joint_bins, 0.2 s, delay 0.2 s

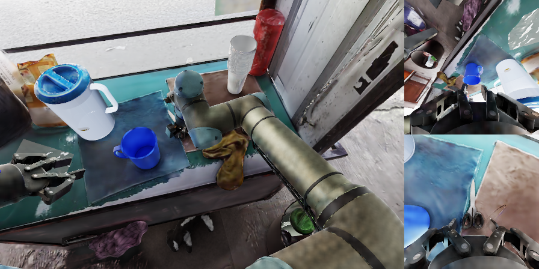R joints 109 -69 92 -122 -87 -194, 568 48 879, 14 10 -98, 56 -83 0, 87. L joints 84 -131 123 -119 -113 27, 338 297 1115, 51 -43 -75, 65 76 0, 45. Camera 150 -1 1607, 48 -2 -88, -3 -100 0

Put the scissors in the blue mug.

128 127 128 129 128 128 255 128 128 128 128 128 128 131
